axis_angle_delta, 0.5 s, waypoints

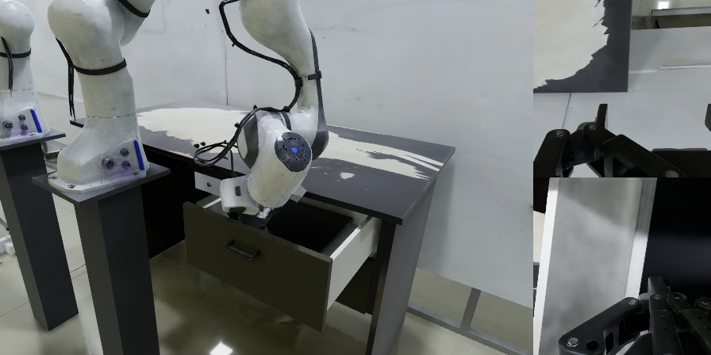R 108 -544 205, 26 55 -79, 15 -83 -53, 0. L 350 309 717, 49 0 -87, 0 100 1, 88. Camera -475 -1017 665, 76 52 -39, 57 -82 3

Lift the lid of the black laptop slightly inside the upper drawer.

right position: -0.8 2.3 1.1; rotation: -0.21 0.93 0.29 2.5
left gripper: 8.8
